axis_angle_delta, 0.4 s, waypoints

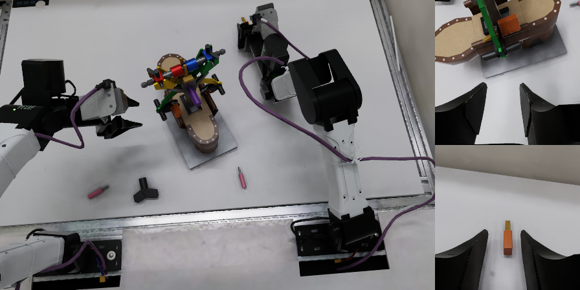R 610 -150 29, 97 24 3, 24 -97 0, 43. L 290 139 147, 21 -87 -45, -97 -13 -21, 44. Camera -30 -28 804, 33 -1 -94, -7 -100 -1

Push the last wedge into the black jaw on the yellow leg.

right position: -0.4 -0.4 -1.0; rotation: 0.02 0.93 0.37 1.3; gripper: 4.4
left position: 0.0 0.0 0.0; gripper: 4.4
